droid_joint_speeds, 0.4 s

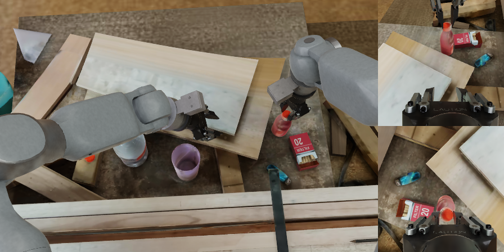R joints 43 63 -116 68 34 3 -51, 555 -262 137, 0 0 -100, 91 42 0, 27. L joints 146 73 -78 -77 -80 10 17, 533 -78 140, 14 -57 -81, -99 -16 -6, 43. Camera 111 25 1297, 35 -2 -94, -6 -100 0

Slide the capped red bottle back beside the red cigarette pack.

[-0.18, -0.04, 0.09, -0.45, 0.11, 0.03, -0.15, 1.00, -0.25, -0.04, 0.26, 0.27, 0.29, 0.04, 0.56, 0.58]
